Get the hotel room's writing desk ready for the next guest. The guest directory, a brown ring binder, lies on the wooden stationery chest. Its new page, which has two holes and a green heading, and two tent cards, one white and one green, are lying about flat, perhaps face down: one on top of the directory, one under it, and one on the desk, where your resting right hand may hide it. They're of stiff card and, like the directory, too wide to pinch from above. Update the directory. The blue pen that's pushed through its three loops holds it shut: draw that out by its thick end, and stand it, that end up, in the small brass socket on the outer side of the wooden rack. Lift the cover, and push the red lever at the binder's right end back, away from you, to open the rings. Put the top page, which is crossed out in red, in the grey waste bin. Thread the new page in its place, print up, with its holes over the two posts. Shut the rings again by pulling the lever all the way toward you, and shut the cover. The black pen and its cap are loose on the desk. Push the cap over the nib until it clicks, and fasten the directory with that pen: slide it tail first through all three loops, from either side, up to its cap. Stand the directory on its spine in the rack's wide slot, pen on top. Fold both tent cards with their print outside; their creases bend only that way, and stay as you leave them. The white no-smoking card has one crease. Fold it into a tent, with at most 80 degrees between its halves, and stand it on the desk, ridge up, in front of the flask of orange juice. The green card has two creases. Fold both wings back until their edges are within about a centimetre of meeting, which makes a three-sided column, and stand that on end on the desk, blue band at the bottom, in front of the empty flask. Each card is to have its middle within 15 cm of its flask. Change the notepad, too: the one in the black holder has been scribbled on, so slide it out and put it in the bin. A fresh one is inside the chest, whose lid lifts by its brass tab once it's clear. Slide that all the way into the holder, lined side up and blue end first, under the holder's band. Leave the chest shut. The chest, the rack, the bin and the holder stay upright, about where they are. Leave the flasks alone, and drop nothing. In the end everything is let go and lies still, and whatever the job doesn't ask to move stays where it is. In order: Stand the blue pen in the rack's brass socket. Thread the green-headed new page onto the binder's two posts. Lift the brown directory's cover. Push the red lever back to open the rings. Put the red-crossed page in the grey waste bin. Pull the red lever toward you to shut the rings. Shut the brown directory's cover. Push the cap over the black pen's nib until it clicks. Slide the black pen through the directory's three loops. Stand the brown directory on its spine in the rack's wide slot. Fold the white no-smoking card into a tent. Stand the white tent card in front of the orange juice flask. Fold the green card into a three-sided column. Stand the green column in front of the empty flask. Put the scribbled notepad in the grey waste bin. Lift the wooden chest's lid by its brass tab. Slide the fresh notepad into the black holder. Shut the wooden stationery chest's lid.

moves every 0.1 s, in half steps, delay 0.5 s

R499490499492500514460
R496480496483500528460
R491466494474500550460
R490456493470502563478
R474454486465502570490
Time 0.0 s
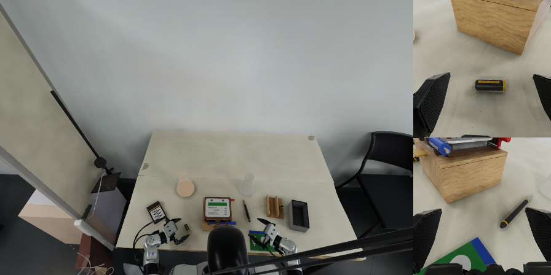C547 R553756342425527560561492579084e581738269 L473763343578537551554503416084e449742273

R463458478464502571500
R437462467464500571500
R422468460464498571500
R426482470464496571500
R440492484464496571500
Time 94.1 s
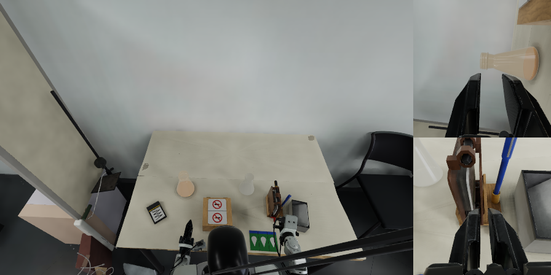C547 R588748351510543590599504488008e582736267 L480743343514490599501600510021e450737260

R466500495496466504540
R446498492496442507540
R438496489497430509532
R432494487497424506520
R428496485494422506508
R421500484494422497500
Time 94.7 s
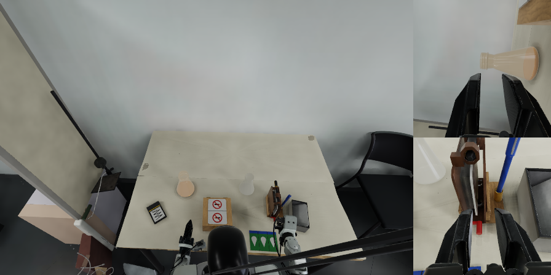C547 R586749350504544590600504493031e583735267 L480743343514490599501600510021e450737260

R419504483496422490500
R412508481497426475500
R411510480500432463500
R409514478504440450500
R411516480508446443500
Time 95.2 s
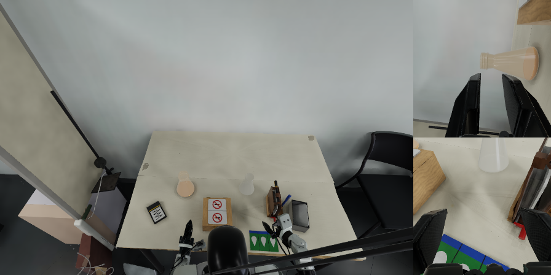C547 R571748348455546577588511545073e589727269 L480743343514490599501600510021e450737260

R416518483512452436500
R419522485515454436500
R425528485518456436500
R432534487520458436500
R441536492528460437500
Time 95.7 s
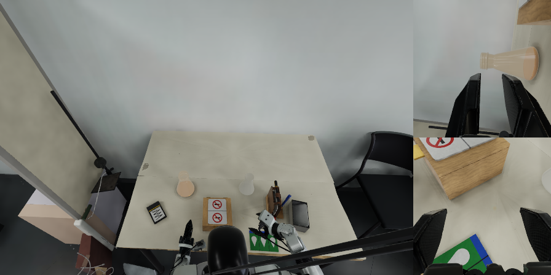C547 R550747344434559546553493584073e594721282 L480743343514490599501600510021e450737260

R446534501532460439500
R449530509538460442500
R446524515540460444500
R462520516535468456500
R475514520528478466500
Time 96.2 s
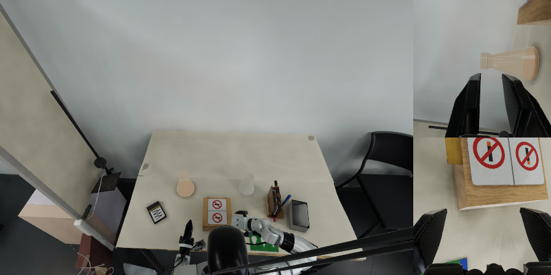C547 R529747343449578537507461592073e588715307 L480743343514490599501600510021e450737260

R493506521518492481500
R496498518513498493500
R502492518508504500500
R497490517507502501500
R496490516507502501500e497486503
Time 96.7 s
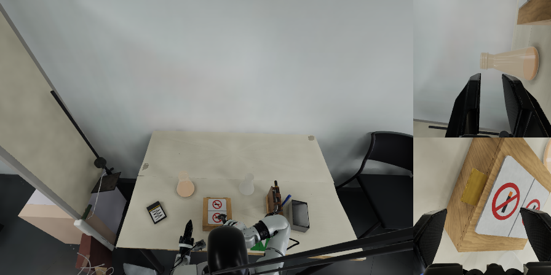C547 R515752342466584543461446574073e569710327 L480743343514490599501600510021e450737260

R496490516507502501500
R500494508
R500498503
R499498501
R499496504
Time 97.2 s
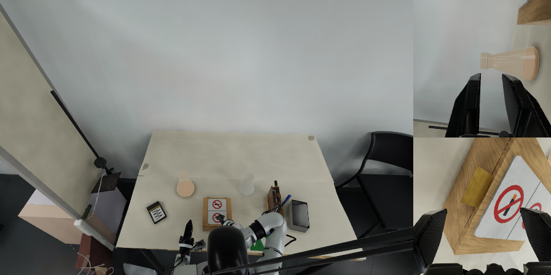C547 R515753343469583546455445570073e566708329 L480743343514490599501600510021e450737260

R500496503
R500498500
hold
hold
hold
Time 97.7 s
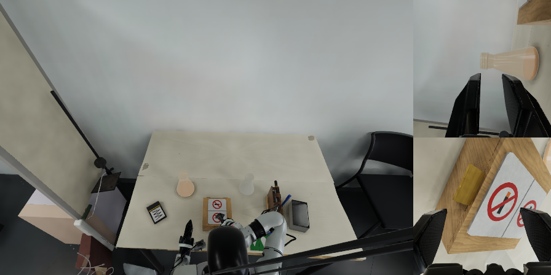C547 R515752344470583548456443570073e565707329 L480743343514490599501600510021e450737260

R500518503
R500534506
R501542504
R499536504
R499522501
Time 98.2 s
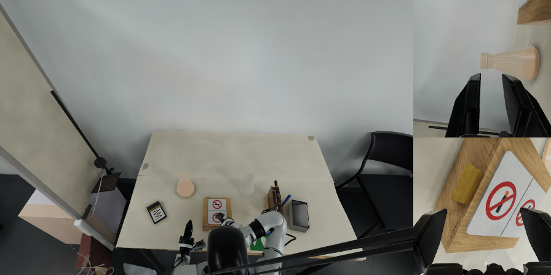C547 R515752345470582548456443570073e565707329 L480743343514490599501600510021e450737260

R500514500
R504512484
R504512473
R507510465
R504510459494500497500
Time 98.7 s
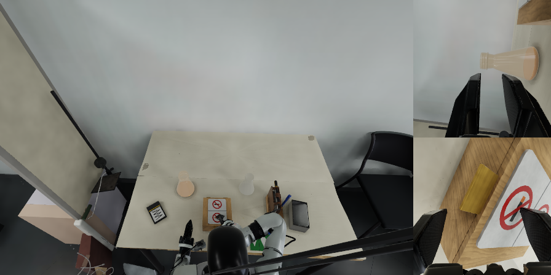C547 R515758345469582549457443569073e566710328 L480743343514490599501600510021e450737260

R504510459494500497500
R504510459494500497500
R507512453493500496500e465470513
R508512452491504494500
R511510466490504496500
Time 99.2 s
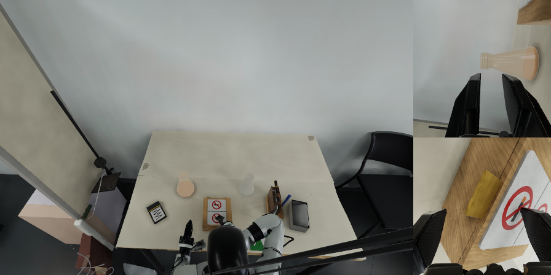C547 R515758344469580551457440568074e564712329 L480743343514490599501600510021e450737260

R508508477490502496500
R508496489493500496500e499466501
R508484491496500496500e497452503
R511484494511492511500
R516492496526484525500
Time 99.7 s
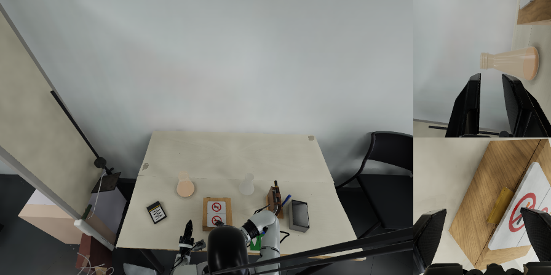C547 R514758337468579551457439567074e559708331 L480743343514490599501600510021e450737260

R514492500539474535500
R507484504549470539500e518452493
R511490497541470538500
R521502490536474535500
R520496494536476535500
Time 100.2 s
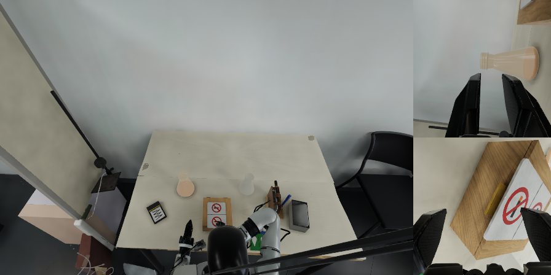C547 R516755336465578553458437565074e559703331 L480743343514490599501600510021e450737260

R513494496539474532500
R511496497524482521500
R508502494510490507500e515510493
R504504493e511504494
R504506493
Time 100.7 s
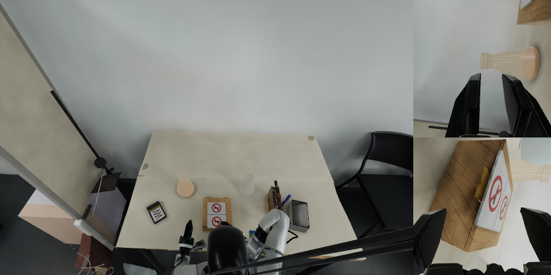C547 R518752338437543565471410531074e567700328 L480743343514490599501600510021e450737260

R500504492
R500506492
R501506493
R501506496
R503502497
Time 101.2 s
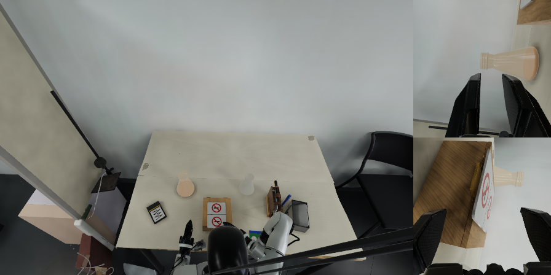C547 R519751339427525564480403515074e570703327 L480743343514490599501600510021e450737260

hold
hold
hold
hold
R499502504490512502486
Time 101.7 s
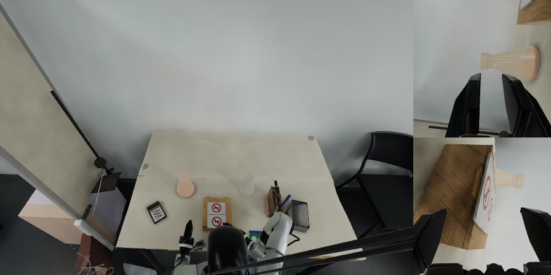C547 R519751338427526563479403516074e570704327 L480743343514490599501600510021e450737260

R499502507480524503486
R496504510470534499492
R492502509467536493500
R487500504466532483500
R484500502466530478500
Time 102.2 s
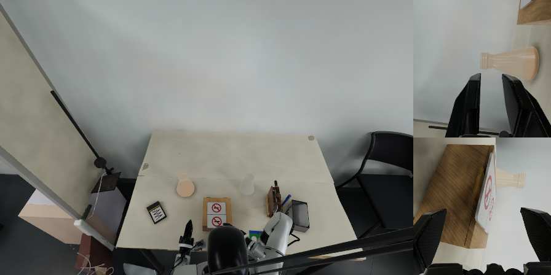C547 R519751338427526563479404517071e570704327 L480743343514490599501600510021e450737260

R482498499466522466500
R482498499464516457500
R486496514471508461500e445432516
R490498524474504472500e475434503
R496500521486504489500
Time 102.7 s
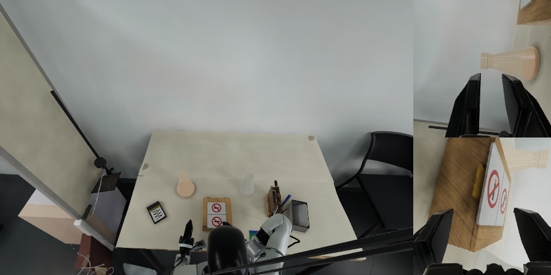C547 R518752339444544570481411541061e569706327 L480743343514490599501600510021e450737260

R493498513
R494498506
R494496506
R494496506
R494496506
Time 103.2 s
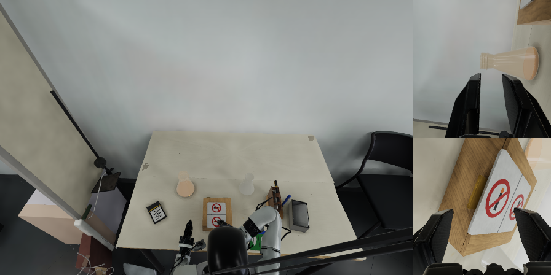C547 R515752340464570561463429560061e558699331 L480743343514490599501600510021e450737260

R496496504
R497498503
R500498500
hold
hold
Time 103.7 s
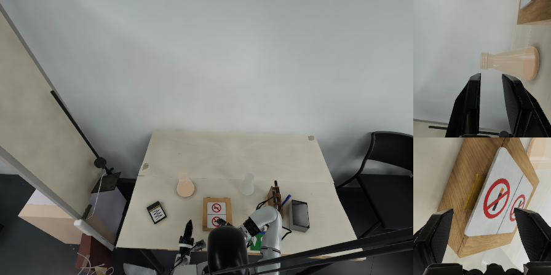C547 R514752341464571560463430561061e559698331 L480743343514490599501600510021e450737260

hold
hold
R497522503499498499500
R494542506499496499500
R494546509
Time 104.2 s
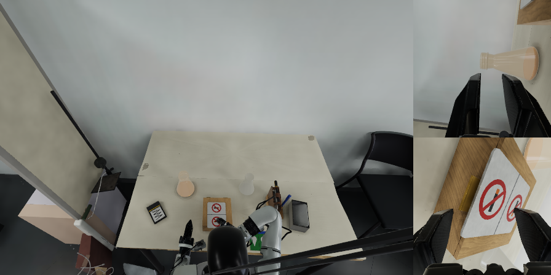C547 R514752342464571561464429561061e558698331 L480743343514490599501600510021e450737260

R497536509
R499520504e490502502
R501514499e490494502
R505512480
R507512470
R507512462496500496500
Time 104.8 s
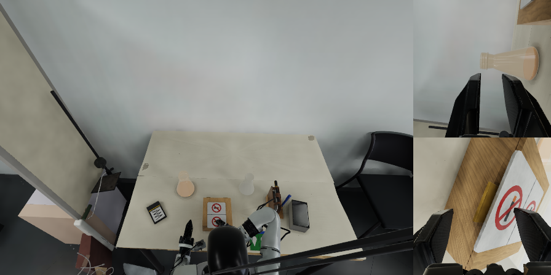C547 R513757342463571559463430561061e558702331 L480743343514490599501600510021e450737260

R505510458493498496500
R505510466493498496500e482498502
R507510476493498496500e484488502
R507498484493500496500
R507486487493500496500
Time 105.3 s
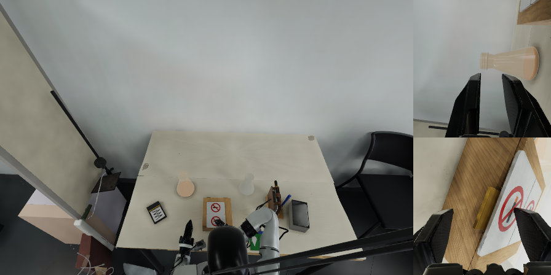C547 R512758342462568563464427558061e556703331 L480743343514490599501600510021e450737260

R511480491510488510500
R514478497529476525500
R517480500541466535500
R513476498546460536500
R511476494546458539500
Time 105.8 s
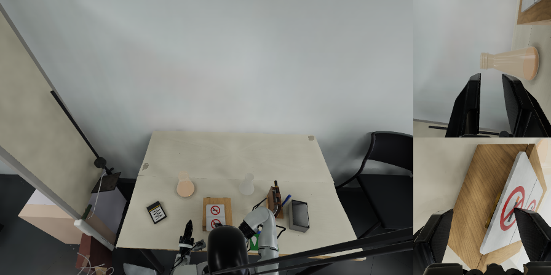C547 R513758338463570561464428559061e555702331 L480743343514490599501600510021e450737260

R514480489543458536500
R508488489527470524500
R506496489511484511500
R501500490500494503500
R501502493
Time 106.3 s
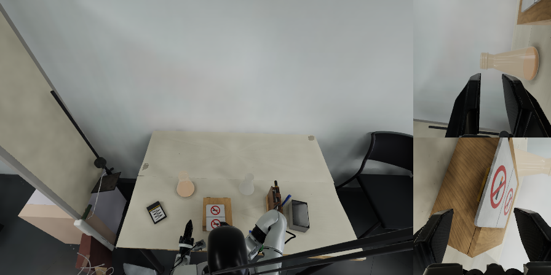C547 R517753339442545568471411535061e565704329 L480743343514490599501600510021e450737260

R500502494
R500502494
R500502494
R500502494
hold
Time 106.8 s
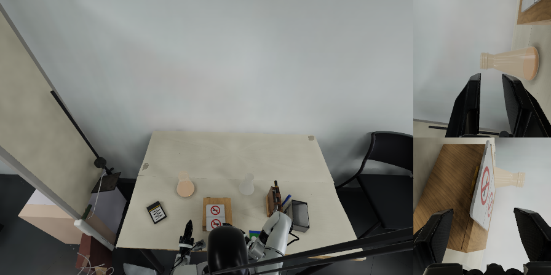C547 R518751339427526564481403517061e569703327 L480743343514490599501600510021e450737260

hold
hold
hold
R497504503511500511460 L504494501507514504540
R493506507521500524460 L510490504516528510540
